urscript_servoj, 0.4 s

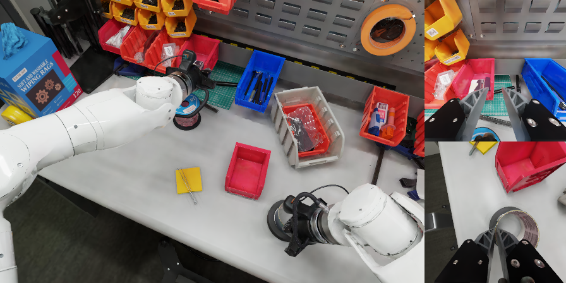R joints -130 40 124 -107 74 39 40, 409 -163 70, 11 31 -95, 94 -34 0, 3. L joints -21 -58 39 -71 -127 6 23, 765 192 167, 89 -7 -45, -8 -100 0, 26. Camera 193 -34 772, 48 16 -86, 32 -95 0
servoj([-2.2724, 0.7008, 2.1556, -1.8755, 1.2849, 0.6742, 0.7007]) # right
rq_move(247) # right
servoj([-0.3741, -1.0126, 0.6721, -1.2385, -2.2096, 0.1030, 0.3986]) # left
rq_move(175) # left

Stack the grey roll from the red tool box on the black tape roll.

servoj([-2.2698, 0.7025, 2.1517, -1.8756, 1.2859, 0.6722, 0.6998]) # right
rq_move(255) # right
servoj([-0.3477, -1.0331, 0.6723, -1.1600, -2.1969, 0.1062, 0.3595]) # left
